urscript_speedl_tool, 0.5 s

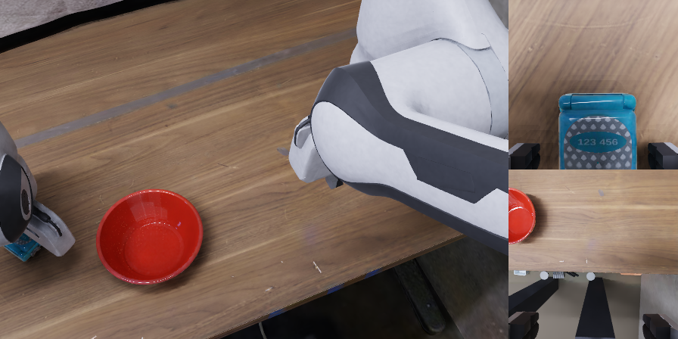R 135 581 385, 0 100 -4, 92 2 40, 77. L -360 857 443, 0 100 -1, -83 1 56, 78. Camera 883, 0 84 55, 100 0 0

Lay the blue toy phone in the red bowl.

speedl(in_tool([0.000, 0.000, 0.000, 0.00, 0.00, 0.00]), a=5) # right
rq_move(0) # right
speedl(in_tool([-0.001, -0.001, 0.001, 0.00, 0.00, 0.00]), a=5) # left
rq_move(0) # left
